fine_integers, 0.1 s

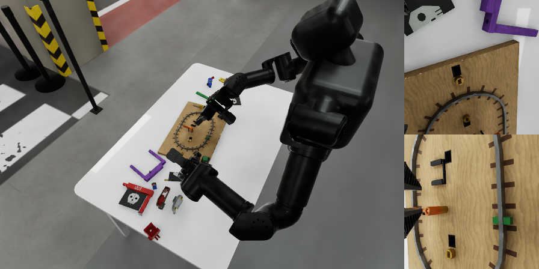R 513 -16 92, 51 6 -86, -10 99 1, 20. L 426 225 80, 48 -47 -74, -18 -88 44, 100. Camera 49 745 1082, 31 -55 -78, -87 -50 0
51292,-1583,9181,-1300,26044,490,2042,42565,22505,8035,25508,-766,7215,9960

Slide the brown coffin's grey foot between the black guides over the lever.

51320,-1715,9219,-1310,26049,459,2063,43017,25634,8469,26503,-328,6923,9960
